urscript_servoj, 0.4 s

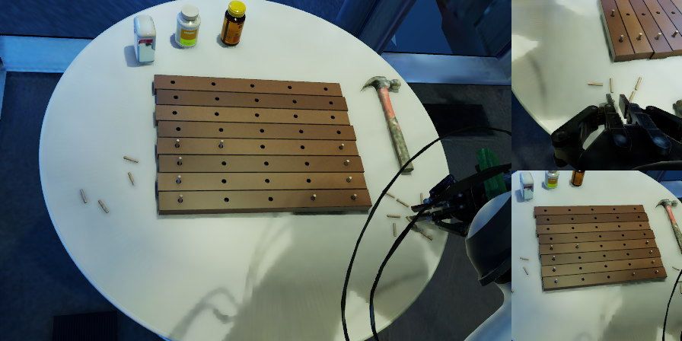R joints -45 58 -7 -75 34 94 31, 483 -365 31, 6 69 -72, 100 -8 1, 18. Camera 105 192 850, 48 -22 -85, -6 -98 21
servoj([-0.7777, 1.0077, -0.1206, -1.3065, 0.6013, 1.6399, 0.5407])
rq_move(203)

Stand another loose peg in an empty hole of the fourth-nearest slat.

servoj([-0.7836, 1.0264, -0.1142, -1.2815, 0.5992, 1.6071, 0.5356])
